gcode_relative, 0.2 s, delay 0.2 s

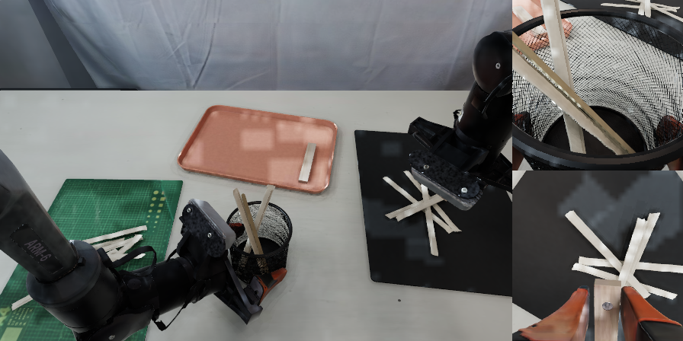R 320 -287 103, 12 -13 -98, 80 60 2, 18. L 256 -7 36, 56 -72 -42, -79 -61 0, 86. Camera -12 -14 483, 70 1 -72, 0 -100 -1

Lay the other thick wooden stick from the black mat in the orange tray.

T1 G91 G1 X11.1 Y13.5 Z1.3 A0.0 B-0.4 C0.6 S0.0
T2 G91 G1 X0.0 Y0.0 Z0.0 A0.0 B0.0 C0.0 S78.5
